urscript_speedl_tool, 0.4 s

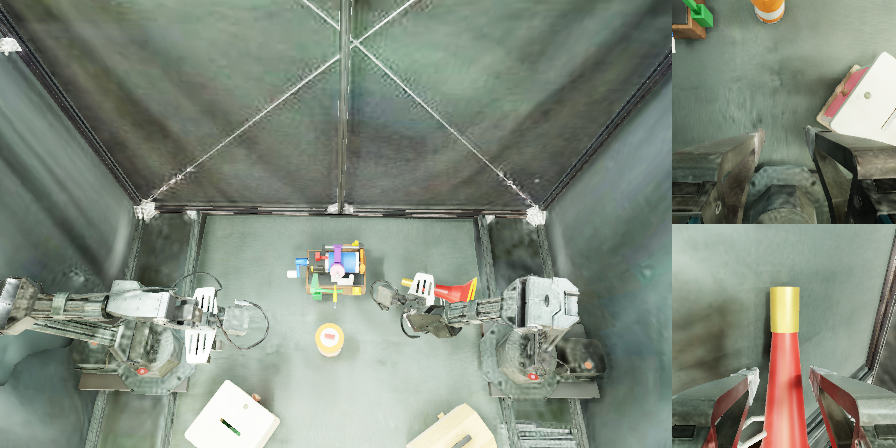R 256 1215 413, 26 74 61, 11 -65 75, 40. L -239 1008 234, 30 95 0, 0 0 -100, 32. Camera 1245, 1 89 45, 100 -1 0

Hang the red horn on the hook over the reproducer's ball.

speedl(in_tool([-0.001, 0.004, -0.002, -0.01, 0.01, -0.02]), a=5) # right
rq_move(255) # right
speedl(in_tool([0.000, 0.000, 0.000, 0.00, 0.00, 0.00]), a=5) # left
rq_move(96) # left
